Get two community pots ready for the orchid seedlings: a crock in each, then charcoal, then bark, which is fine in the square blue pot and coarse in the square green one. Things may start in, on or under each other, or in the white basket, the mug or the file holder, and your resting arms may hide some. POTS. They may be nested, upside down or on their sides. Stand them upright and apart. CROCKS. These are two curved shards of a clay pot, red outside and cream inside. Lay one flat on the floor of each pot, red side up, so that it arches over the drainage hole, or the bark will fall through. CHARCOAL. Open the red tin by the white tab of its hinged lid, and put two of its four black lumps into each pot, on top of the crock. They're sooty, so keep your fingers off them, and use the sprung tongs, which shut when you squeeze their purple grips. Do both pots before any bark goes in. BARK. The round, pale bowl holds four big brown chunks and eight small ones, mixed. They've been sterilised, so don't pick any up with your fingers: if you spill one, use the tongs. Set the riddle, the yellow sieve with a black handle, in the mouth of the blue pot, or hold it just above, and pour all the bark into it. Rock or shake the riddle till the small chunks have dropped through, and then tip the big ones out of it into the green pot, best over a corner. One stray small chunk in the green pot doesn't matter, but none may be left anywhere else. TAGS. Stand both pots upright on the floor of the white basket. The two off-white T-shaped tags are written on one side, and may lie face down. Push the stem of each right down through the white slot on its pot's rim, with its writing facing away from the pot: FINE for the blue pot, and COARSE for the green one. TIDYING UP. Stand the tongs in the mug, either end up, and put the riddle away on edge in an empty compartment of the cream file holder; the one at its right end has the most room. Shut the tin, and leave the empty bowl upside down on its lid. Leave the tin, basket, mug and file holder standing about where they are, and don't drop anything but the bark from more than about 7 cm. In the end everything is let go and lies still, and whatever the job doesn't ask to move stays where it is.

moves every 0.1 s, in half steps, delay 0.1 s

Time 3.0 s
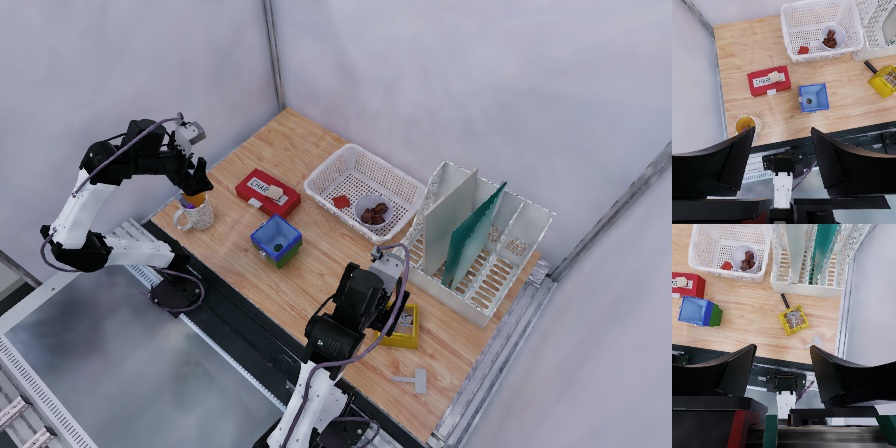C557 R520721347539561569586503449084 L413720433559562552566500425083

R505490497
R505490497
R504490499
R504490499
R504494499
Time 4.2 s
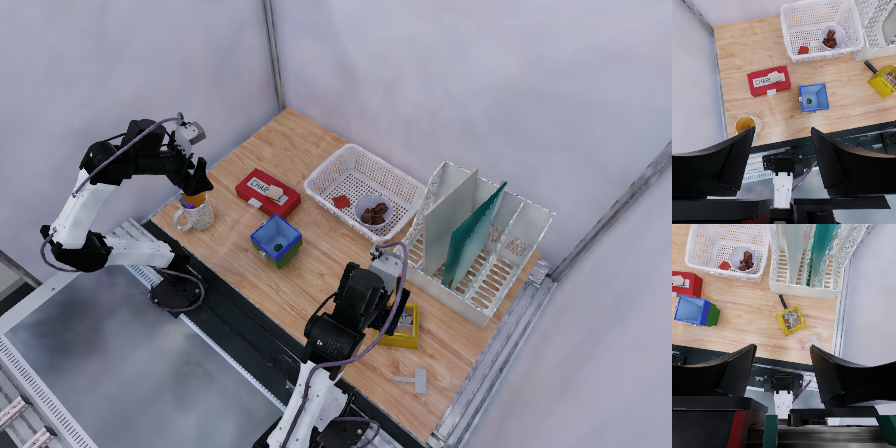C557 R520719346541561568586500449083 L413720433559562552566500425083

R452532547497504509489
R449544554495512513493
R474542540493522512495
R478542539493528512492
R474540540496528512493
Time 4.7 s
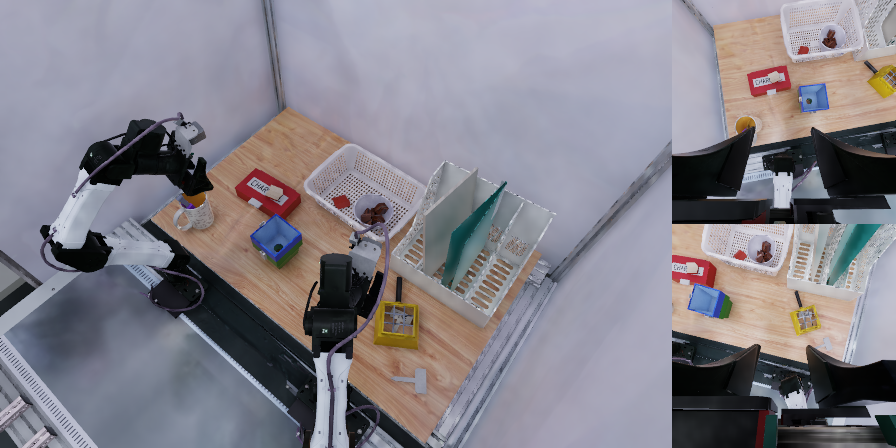C557 R510723355533565569589502455070 L413720433559562552566500425083

R459540543496520512495
R449544546493518512493
R450546551493520512493
R446546552493520512495
R446544552492520510493
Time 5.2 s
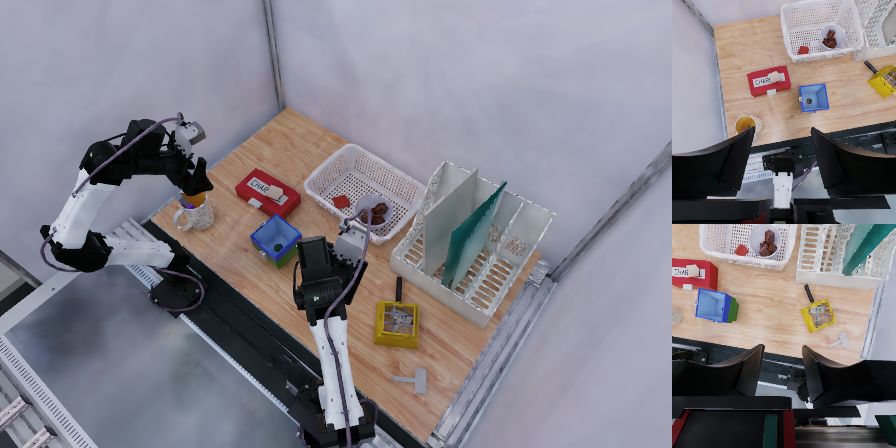C557 R500730365532570564586506450058 L413720433559562552566500425083

R446540552494520509493
R443534551497520509495
R443526551500518507493
R443520551503518508493
R444518553503518505495
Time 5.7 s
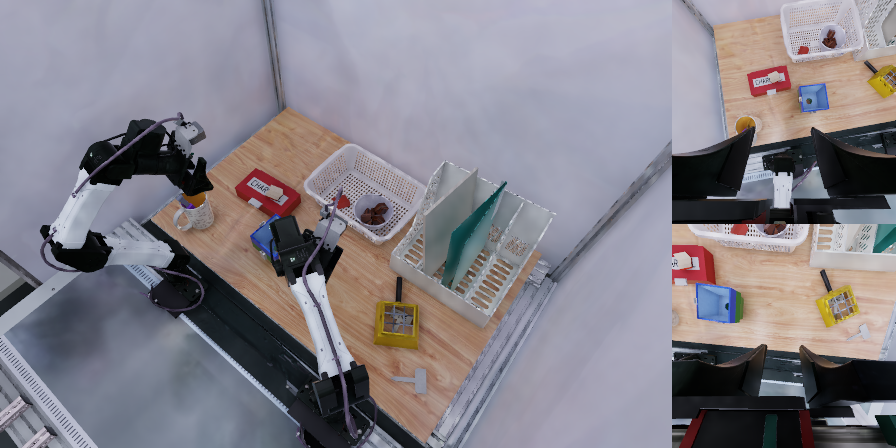C557 R487740377533577554583505444048 L413720433559562552566500425083

R442522554502516503495
R442526554501516502495
R444526553502516499500
R447526553503514498500
R448526552504514495500
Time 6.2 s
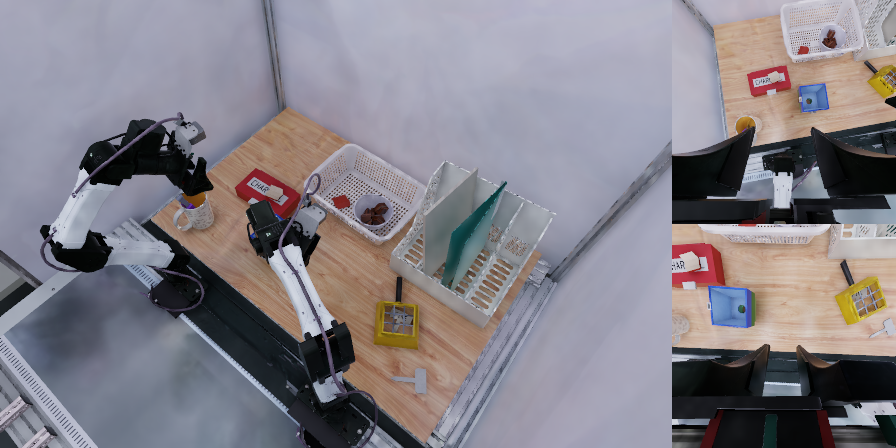C557 R475746389534580550579505439041 L413720433559562552566500425083

R449528549503512493500
R450530551506512491500
R453534551507512488500
R458536548508510487500
R466540550513510487500
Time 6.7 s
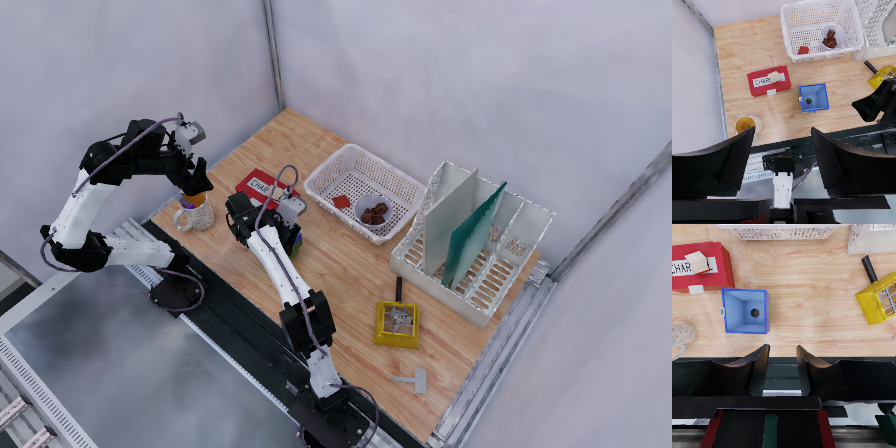C557 R463755400538579548576502436041 L413720433559562552566500425083

R477542547514508485500
R483538546517506486500
R486530541517506489500
R494526531513504491500
R502526518512504492500
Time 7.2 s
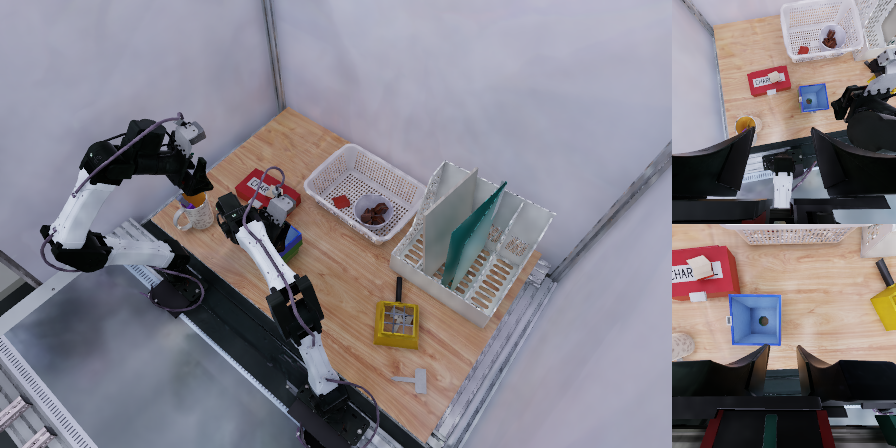C557 R458764409544575550575500434041 L413720433559562552566500425083

R508526512508502494500
R512526507505502494500
R512518507505502494500
R512512504505502494500
R516514502504502492500
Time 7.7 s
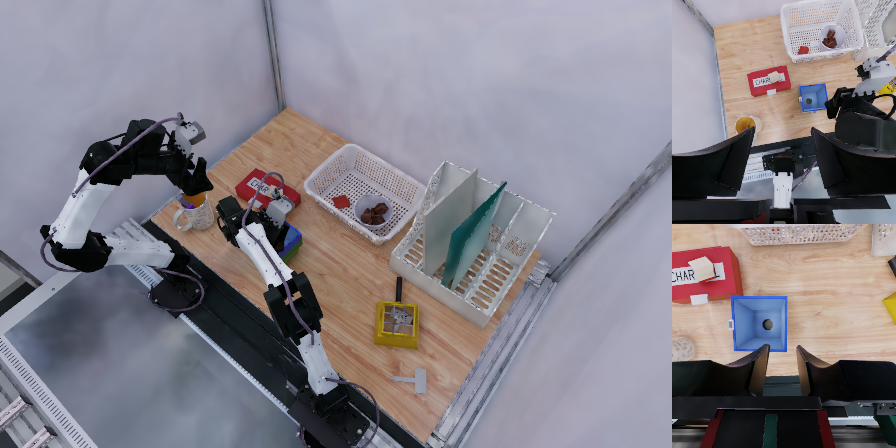C557 R457769412544573552575503434041 L413720433559562552566500425083

R518516502503502491500
R520512501502502492500
R519506499503502493500
R519504497502502492500
R517502493502502492500
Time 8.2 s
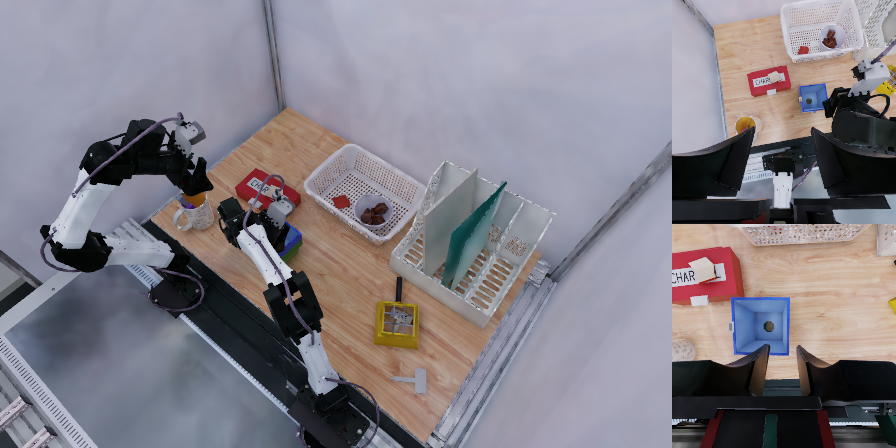C557 R457771413544572553575504434041 L413720433559562552566500425083

R517498493502502492500
R517498493502502492500
R514498493500502493500
R509492496
R506490498
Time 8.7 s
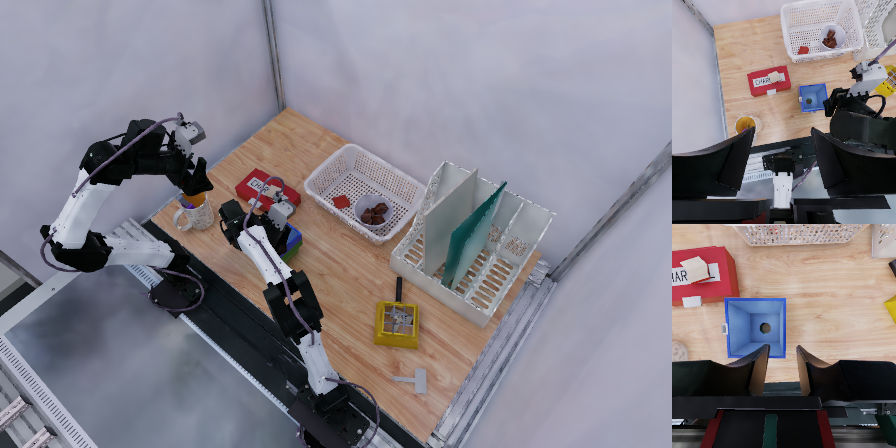C557 R459773413546571553575501434041 L413720433559562552566500425083

R505490497
R502492496
R502492496
R502494496
R501494497
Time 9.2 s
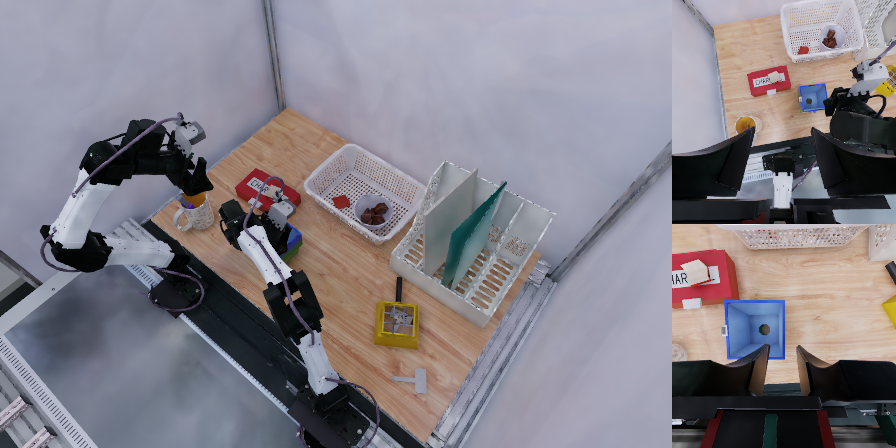C557 R459772413547570553574500433041 L413720433559562552566500425083

R501494497
R501496497
hold
hold
hold
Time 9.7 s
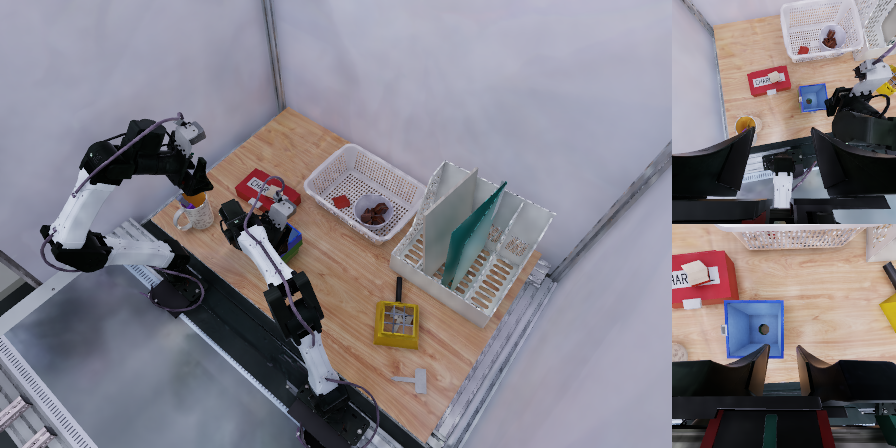C557 R460771412547570553574500433041 L413720433559562552566500425083

hold
R502514506
R506528513
R512540518
R513550523
R505538521
R497536521
R493536522
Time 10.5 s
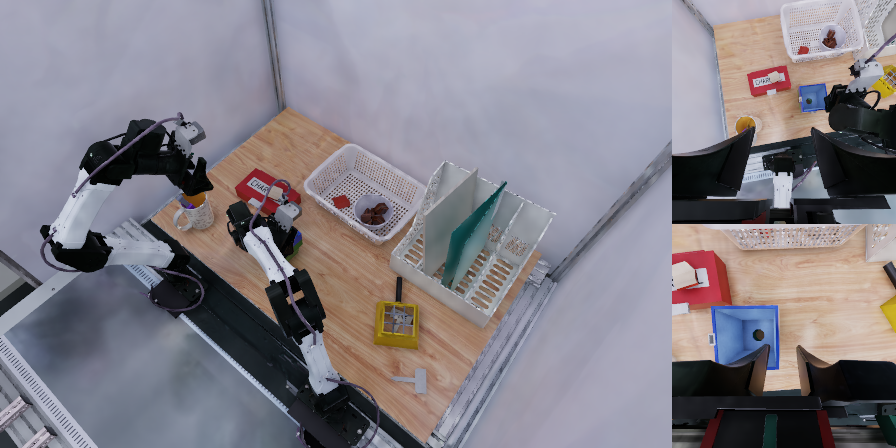C557 R463776414549570552573499432041 L413720433559562552566500425083

R496540519
R497538517
R496538515
R495538513
R495542513
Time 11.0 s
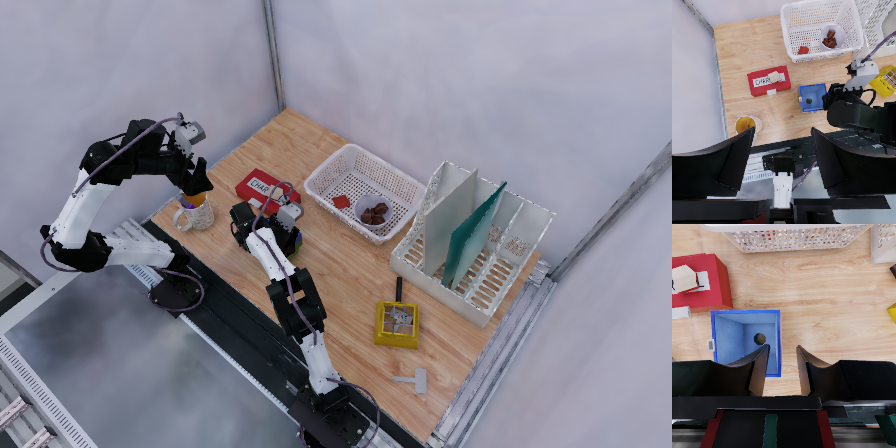C557 R464778416548570553574501432041 L413720433559562552566500425083

R496546512
R495544513
R492542510
R491540508
R492538506494498502500
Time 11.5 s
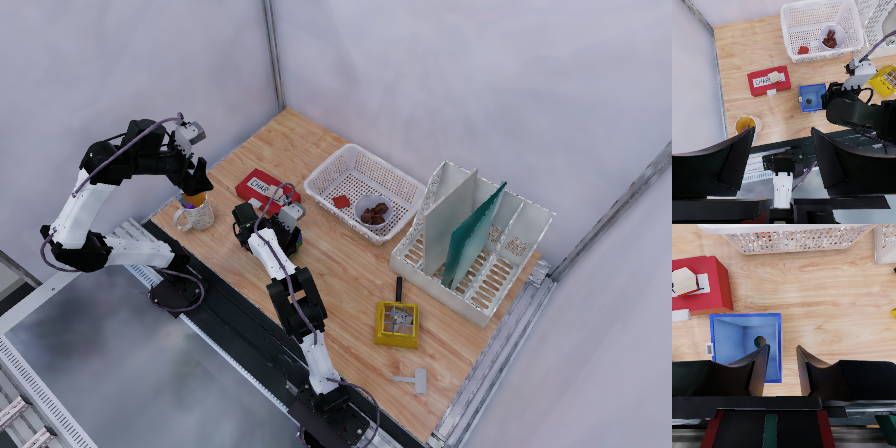C557 R465780417548569554574502432041 L413720433559562552566500425083

R491538504494498502500
R491538504494498502500
R491538504494498502500
R492536503494498502500
R494528502494498502500
R496514501
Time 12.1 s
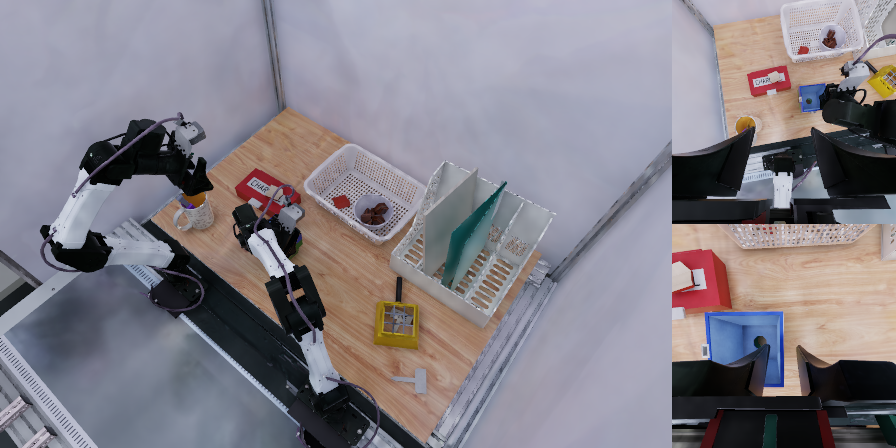C557 R464784417548570553574501433041 L413720433559562552566500425083

hold
R498496501
R500494500
R500494500
R500494500
R500496500
R500496500
R500496500
R500496500
R500496500
R500496500502500499460
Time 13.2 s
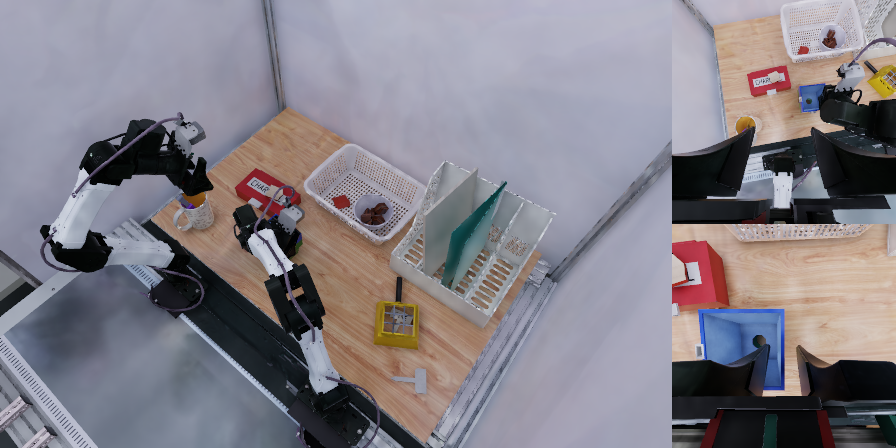C557 R464785417547571552574500433041 L413720433559562552566500425083

R500496500502500499460
R500496500502500499475
R500496500502500499493
R500496500502500499493
R500496500502500499493
R500484500
R502472499
R502454499
R502436499
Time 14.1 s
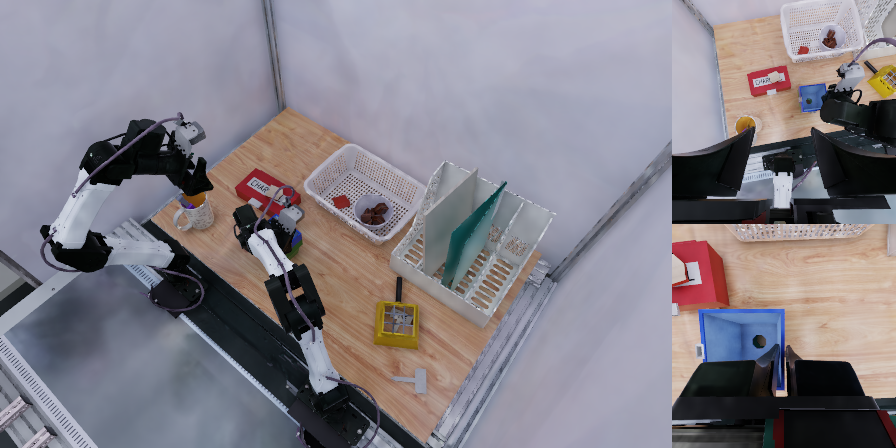C557 R464785417547571552574500433008 L413720433559562552566500425083

R501418502
R501412502
R502412499
R504412495
R504434495
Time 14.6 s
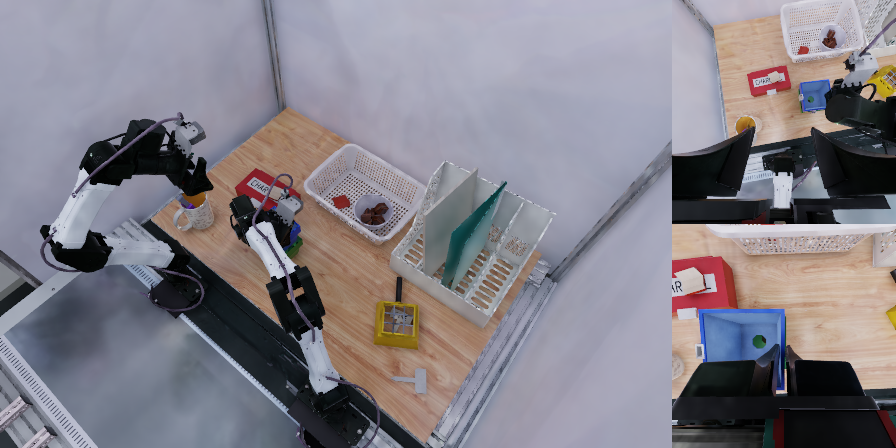C557 R464774418547571552574500433008 L413720433559562552566500425083

R505454494
R505476494
R504480495
R502478499
R501478502
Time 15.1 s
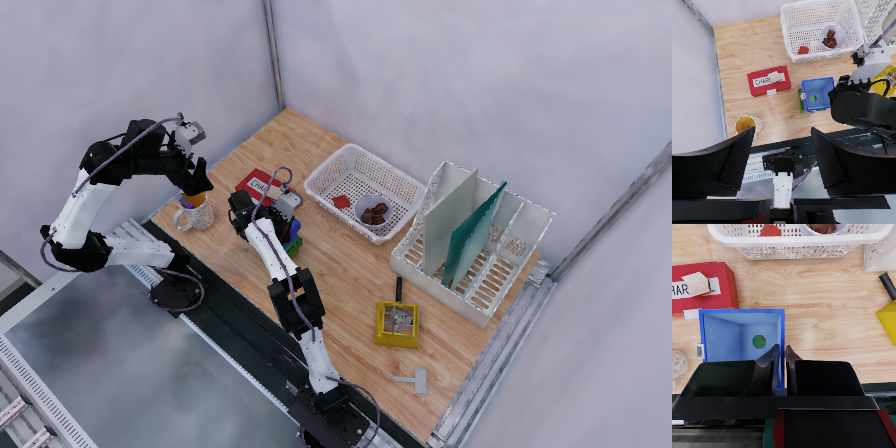C557 R464770417547572551574499433008 L413720433559562552566500425083

R499478503
R501480504
R501484502
R503488501
R503490501
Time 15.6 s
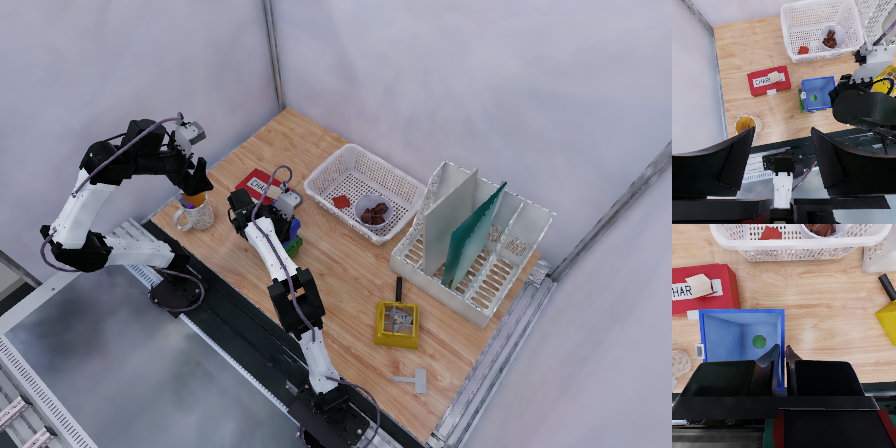C557 R464769417547571552574500433008 L413720433559562552566500425083

R501492502
R501494502
hold
hold
hold
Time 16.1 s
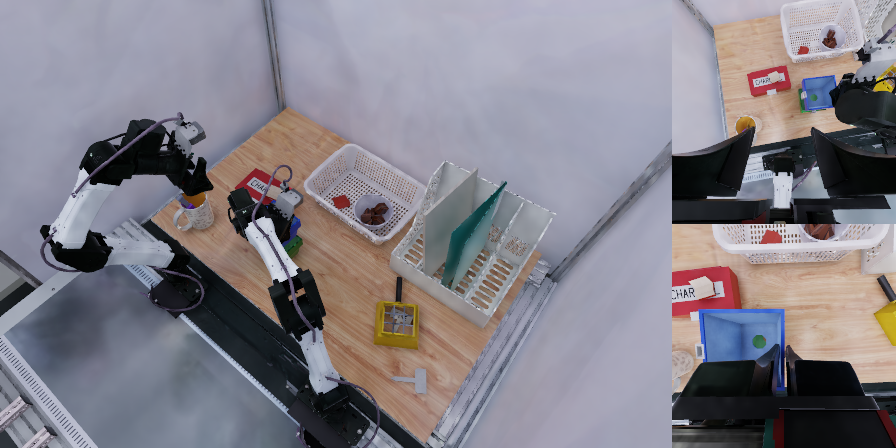C557 R464767417547571553574500433008 L413720433559562552566500425083

hold
R514486500500484500493 L510516515494490499500
R528472503500468500493 L519532528489482498500
R536460502500454500493 L532550544482468498500
R537456509499446503493 L538566556474458498500
R526466516498440504493 L541566564472450497500
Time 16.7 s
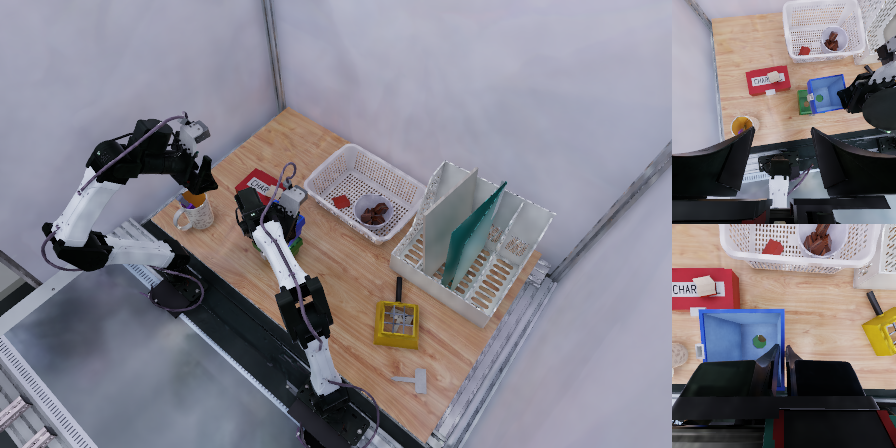C557 R470761416543569558581499442008 L415723436556564552570496429083

R514482517495436503493 L540562562472446495500
R505496518492432503493 L535554559474444494495
R502500518493430504493 L530552555476442492495
R500500517496428505493 L526550552476442492494
R500498517497428507493 L523550552474440494500
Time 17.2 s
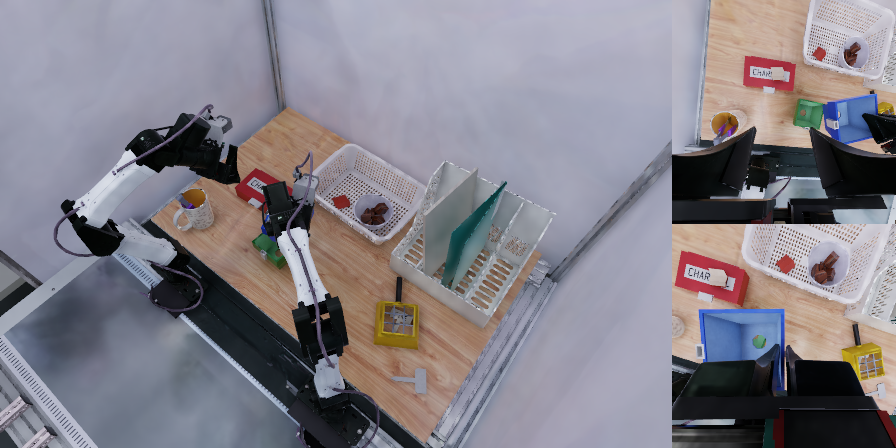C557 R479752416524570567595497469008 L424734446542574553587485453079

R495500518499426506493 L519550550474440494500
R494504519500426507493 L518548548474440494500
R490512517500426507493 L515538548476440492500
R490516514500424507493 L515530548477440491500
R488520515501424509493 L514526546478440493500
